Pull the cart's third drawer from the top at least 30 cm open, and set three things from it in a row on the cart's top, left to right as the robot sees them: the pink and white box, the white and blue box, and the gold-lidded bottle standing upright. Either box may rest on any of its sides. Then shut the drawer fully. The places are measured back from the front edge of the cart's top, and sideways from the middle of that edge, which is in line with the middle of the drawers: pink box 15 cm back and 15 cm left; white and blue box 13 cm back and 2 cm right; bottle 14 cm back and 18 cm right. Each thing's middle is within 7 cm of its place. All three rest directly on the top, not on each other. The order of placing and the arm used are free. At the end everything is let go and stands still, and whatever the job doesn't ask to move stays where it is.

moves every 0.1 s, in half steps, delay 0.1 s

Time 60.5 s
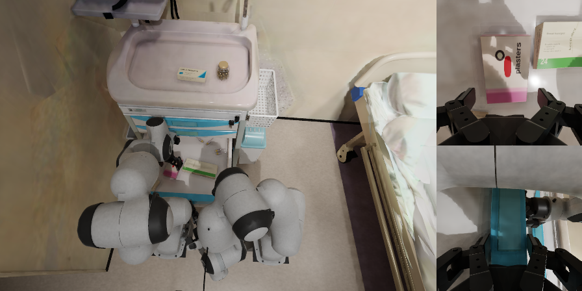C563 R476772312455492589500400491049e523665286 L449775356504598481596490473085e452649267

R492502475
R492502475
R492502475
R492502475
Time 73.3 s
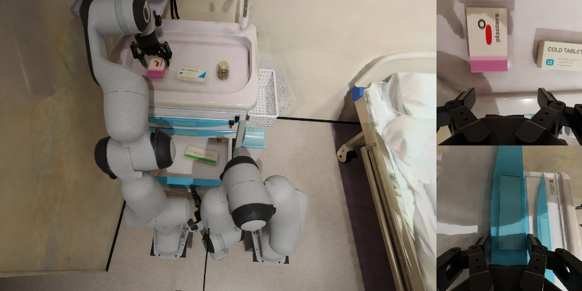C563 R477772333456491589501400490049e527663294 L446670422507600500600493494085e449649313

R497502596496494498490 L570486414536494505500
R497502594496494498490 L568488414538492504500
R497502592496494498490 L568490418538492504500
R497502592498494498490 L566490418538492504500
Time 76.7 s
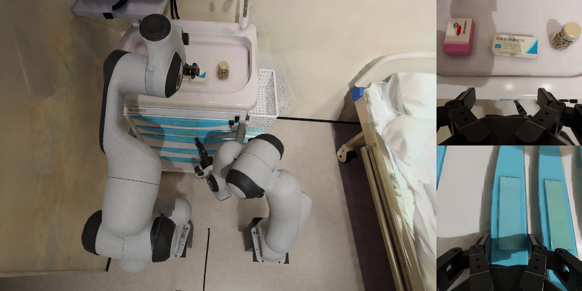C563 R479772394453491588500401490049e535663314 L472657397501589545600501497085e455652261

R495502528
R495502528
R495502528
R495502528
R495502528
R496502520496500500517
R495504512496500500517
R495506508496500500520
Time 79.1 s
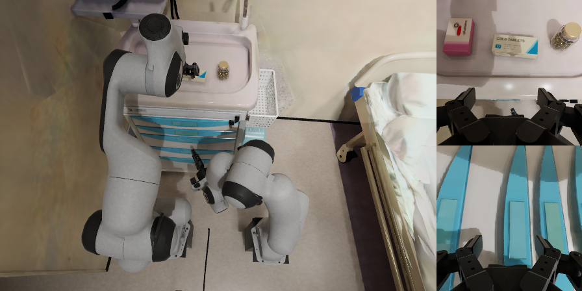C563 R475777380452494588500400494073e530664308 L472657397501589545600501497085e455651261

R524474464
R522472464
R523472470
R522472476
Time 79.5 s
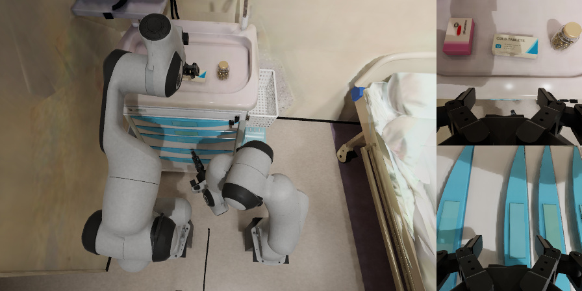C563 R474777377452494588500400494073e530664307 L472657397501589545600501497085e455651261

R524472480
R524472482
R524472482
R524472482
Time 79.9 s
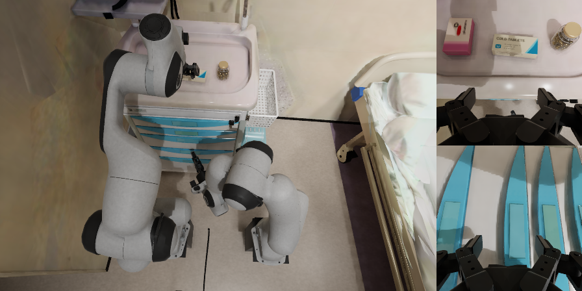C563 R475777376453494588500400493073e530663307 L472657397501589545600501497085e455651261

R520476484
R513482489
R506488497
R502494500
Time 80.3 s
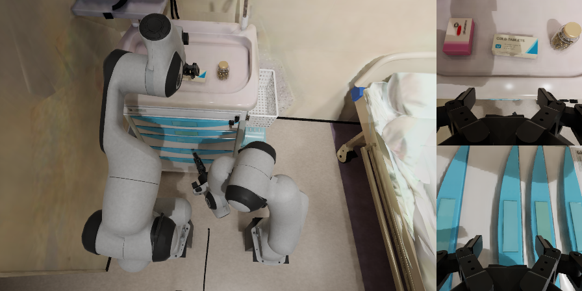C563 R477774374453492588501400492073e532662305 L472657397501589545600501497085e455651261

hold
R498504504
R498506504
R498506504
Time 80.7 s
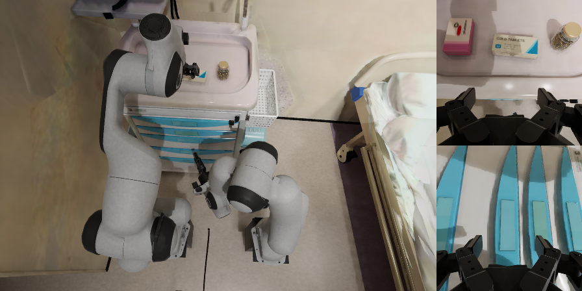C563 R478773374453492588500400491073e533661305 L472657397501589545600501497085e455651261

R498506504
R498506504
R498506504
R498506504
R498506504
R498506504
R498506502
R496506502
R498504500
hold
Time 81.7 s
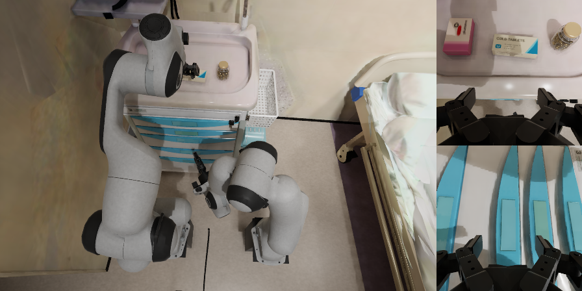C563 R478773374453492588500400491073e532661305 L472657397501589545600501497085e455651261

hold
hold
hold
hold
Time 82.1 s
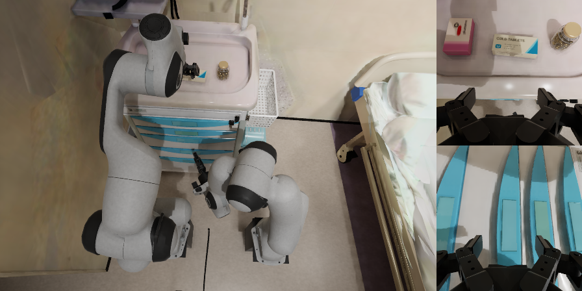C563 R477774374453492588500400491073e532662306 L472657397501589545600501497085e455651261

hold
hold
hold
hold
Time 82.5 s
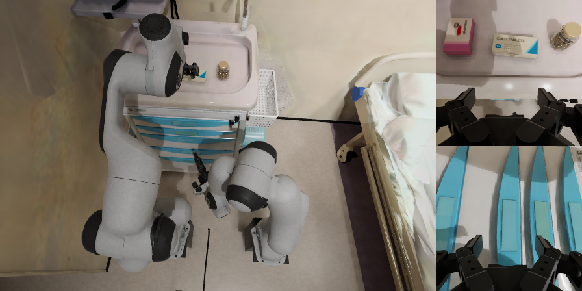C563 R477774374453492588500400491073e532662306 L472657397501589545600501497085e455651261

done
